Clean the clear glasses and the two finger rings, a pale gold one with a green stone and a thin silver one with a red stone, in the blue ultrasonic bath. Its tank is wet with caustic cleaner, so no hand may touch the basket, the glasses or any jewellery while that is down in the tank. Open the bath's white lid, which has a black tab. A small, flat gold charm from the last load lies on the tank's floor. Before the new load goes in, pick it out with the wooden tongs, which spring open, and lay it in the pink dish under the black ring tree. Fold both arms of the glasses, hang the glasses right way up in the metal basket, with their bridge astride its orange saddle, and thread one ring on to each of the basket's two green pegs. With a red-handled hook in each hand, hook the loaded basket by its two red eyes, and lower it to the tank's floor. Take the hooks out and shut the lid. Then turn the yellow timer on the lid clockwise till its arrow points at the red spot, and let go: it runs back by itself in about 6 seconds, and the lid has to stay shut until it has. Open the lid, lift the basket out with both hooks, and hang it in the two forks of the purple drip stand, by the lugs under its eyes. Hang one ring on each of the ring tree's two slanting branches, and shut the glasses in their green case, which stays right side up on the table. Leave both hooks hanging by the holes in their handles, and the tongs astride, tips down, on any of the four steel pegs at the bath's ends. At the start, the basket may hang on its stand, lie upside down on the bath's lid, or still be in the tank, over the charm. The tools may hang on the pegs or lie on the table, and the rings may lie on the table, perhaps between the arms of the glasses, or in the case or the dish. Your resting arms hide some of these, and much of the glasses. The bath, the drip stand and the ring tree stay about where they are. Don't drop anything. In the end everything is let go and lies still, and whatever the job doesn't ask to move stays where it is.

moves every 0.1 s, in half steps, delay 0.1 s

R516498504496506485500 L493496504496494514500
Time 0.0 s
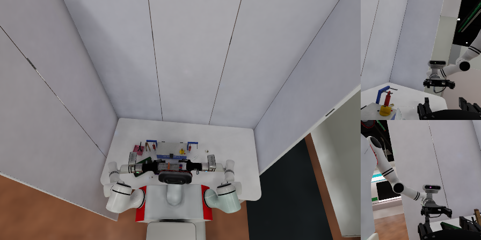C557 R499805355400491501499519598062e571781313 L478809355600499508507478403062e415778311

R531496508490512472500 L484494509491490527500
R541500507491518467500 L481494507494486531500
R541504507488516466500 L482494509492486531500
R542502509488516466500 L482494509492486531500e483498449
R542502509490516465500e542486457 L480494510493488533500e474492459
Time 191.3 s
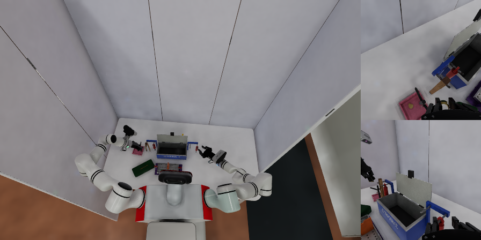C557 R538822394436534569574500568032e608752309 L430827399537589527573490433019e386735329

L491508542493484504500e533516534
L491518557491476507500
L493514558493478506500
L506518544493482506500
L513520538495482505500
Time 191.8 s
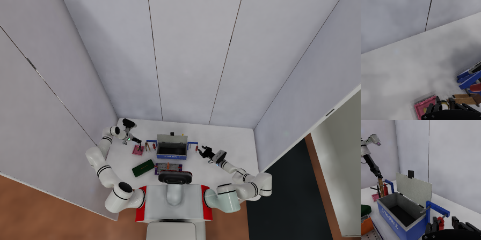C557 R538822394436534569574500568032e608752309 L426830412528592527585490448019e396737339

L517518533497486503500
L510514528497488503500
L510512520497490503500
L510514506497494503500
L503516495
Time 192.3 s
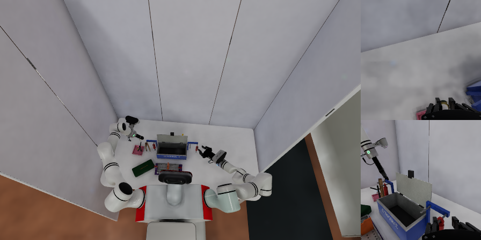C557 R538822394436534569574500568032e608752309 L429834419521594527591491459019e406739346

L498516494499496502500
L498514494
L502514491
L502514491498498501500
L500512494
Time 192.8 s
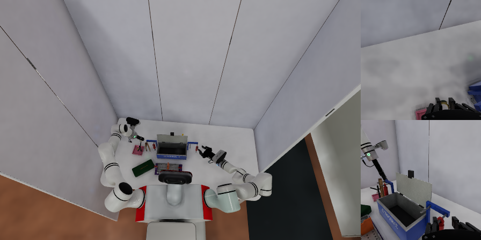C557 R538822394436534569574500568032e608752309 L428837418519594527592492461019e407740346

L501506498
hold
hold
hold
L501506496
L498508492500498500500
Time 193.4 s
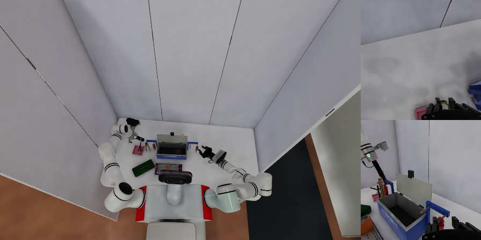C557 R538822394436534569574500568032e608752309 L428838417519594527592492461019e407740345

L496512485
L493512483
L494508487
L495506491
L496506493
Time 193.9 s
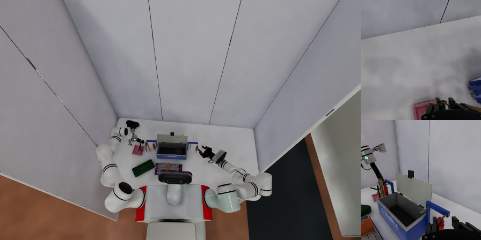C557 R538822394436534569574500568032e608752309 L428840414519594527592492462019e404741343

L495508489
L495508491
L496508493
L498508492
L499506496500500500514
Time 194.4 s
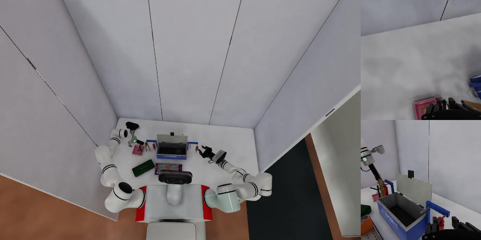C557 R538822394436534569574500568032e608752309 L427842412519594527592492462019e402742342

L498502499500500500510
L498500501500500500506
hold
hold
hold
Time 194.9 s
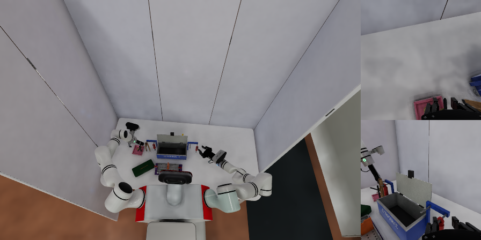C557 R538822394436534569574500568032e608752309 L427843412519594527592492462029e402742342

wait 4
L504488513
L506474527
L511454532
L511444524
L504436505
L501432487
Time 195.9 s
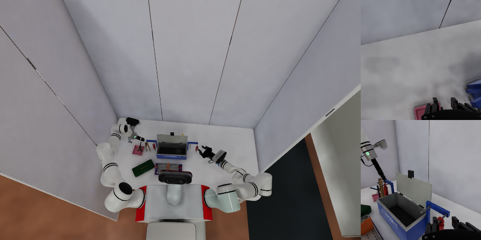C557 R538822394436534569574500568032e608752309 L430831417520594527592491462029e404738345

L492462488
L488490495
L495502497
hold
hold
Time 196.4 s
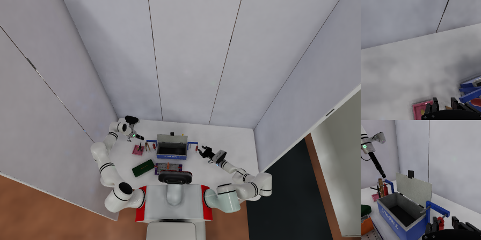C557 R538822394436534569574500568032e608752309 L429827415520594527592492462029e400733343

hold
hold
hold
hold
hold
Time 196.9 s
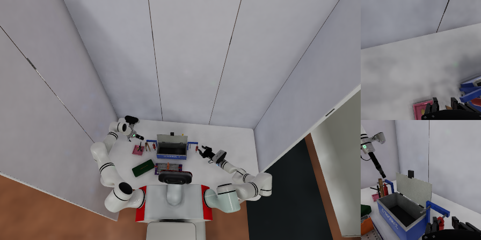C557 R538822394436534569574500568032e608752309 L429827415519594527592492462029e400733343

hold
hold
hold
hold
hold
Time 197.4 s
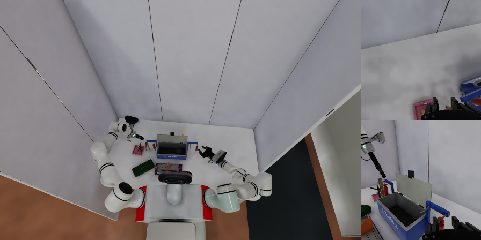C557 R538822394436534569574500568032e608752309 L429827415519594527592492462029e400733343

done
